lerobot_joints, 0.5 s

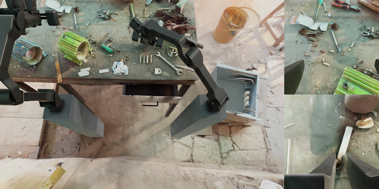R joints 48 147 129 -60 23 62, 416 -79 15, 43 -12 -90, -29 -96 -1, 11. L joints -1 70 75 -44 0 -1, 355 423 283, 77 -2 -64, -1 -100 1, 86. Camera -263 -21 920, 34 -1 -94, 0 -100 1
{"right_j1.pos": 47.6, "right_j2.pos": 146.8, "right_j3.pos": 129.0, "right_j4.pos": -59.9, "right_j5.pos": 23.4, "right_j6.pos": 61.7, "right_grip.pos": 13, "left_j1.pos": -1.0, "left_j2.pos": 70.3, "left_j3.pos": 74.6, "left_j4.pos": -44.0, "left_j5.pos": 0.3, "left_j6.pos": -0.8, "left_grip.pos": 100}

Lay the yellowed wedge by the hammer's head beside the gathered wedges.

{"right_j1.pos": 47.6, "right_j2.pos": 146.8, "right_j3.pos": 129.0, "right_j4.pos": -59.9, "right_j5.pos": 23.5, "right_j6.pos": 61.7, "right_grip.pos": 3, "left_j1.pos": -1.0, "left_j2.pos": 70.3, "left_j3.pos": 74.6, "left_j4.pos": -44.0, "left_j5.pos": 0.3, "left_j6.pos": -0.8, "left_grip.pos": 100}
